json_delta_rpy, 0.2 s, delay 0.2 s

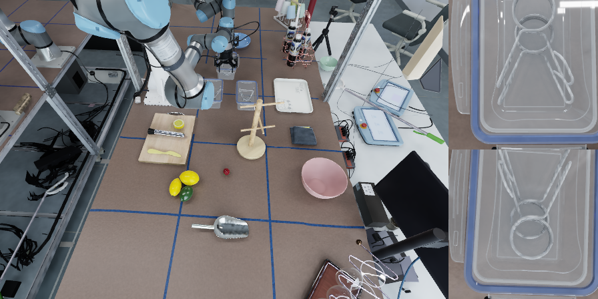R 353 110 86, 1 4 -100, 100 -2 1, 79. L 355 341 85, 0 -5 -100, -100 2 0, 79. Camera 396 -1134 1002, -2 57 -82, 100 5 1

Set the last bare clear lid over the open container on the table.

{"right": {"position": {"x": -0.5, "y": 0.3, "z": -5.2}, "rotation": {"roll": 0.1, "pitch": 0.1, "yaw": -0.1}, "grip": 0.78}, "left": {"position": {"x": 0.1, "y": 0.3, "z": -5.0}, "grip": 0.79}}
